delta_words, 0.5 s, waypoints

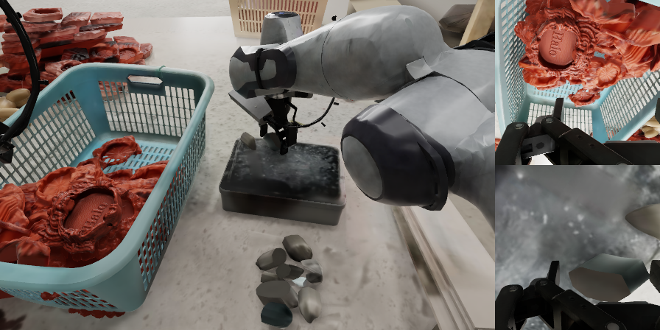R 70 579 736, 0 100 0, -54 0 84, 88. L -348 282 330, -3 88 47, -100 0 -7, 88. Camera 672, 0 66 75, 100 0 0

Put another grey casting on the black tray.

R right 1 up 54 near 3 ccw 4 open 1
